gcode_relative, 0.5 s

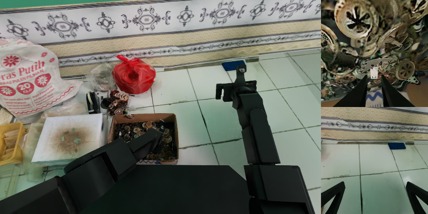R 611 -277 352, 85 -10 -52, -1 -99 17, 99. L 404 62 52, -14 7 -99, -48 -88 0, 22. Base. Camera 218 25 835, 50 0 -86, 1 -100 1

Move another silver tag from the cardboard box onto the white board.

T2 G91 G1 X-1.3 Y0.9 Z-7.2 A0.2 B0.2 C-0.1 S21.5
